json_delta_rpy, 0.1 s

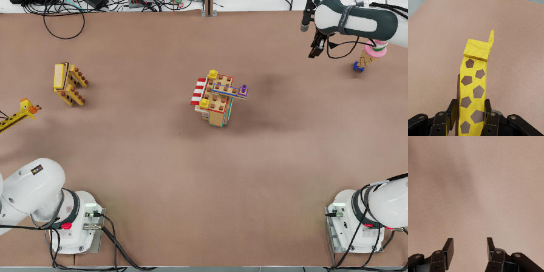R 580 -395 202, 0 1 -100, 96 -29 0, 50. L 276 848 128, -45 26 -85, 78 58 -24, 40. Camera -89 23 1038, 35 1 -94, 0 -100 -1

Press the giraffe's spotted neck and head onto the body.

{"left": {"position": {"x": 12.1, "y": 2.1, "z": 18.9}, "rotation": {"roll": -0.4, "pitch": 0.4, "yaw": 0.6}, "grip": 0.00}}
